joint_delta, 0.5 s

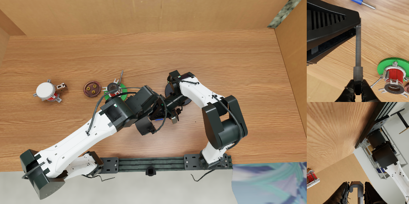R joints 22 105 64 -65 -64 107, 195 -10 143, -44 79 -43, -84 -19 51, 14. L joints -51 79 72 -62 -12 104, 216 31 207, 37 -14 -92, -38 88 -28, 9. Camera 4 -19 907, 32 0 -95, -3 -100 -1

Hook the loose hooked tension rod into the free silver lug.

R486513521463505469514 L507492519480505497491
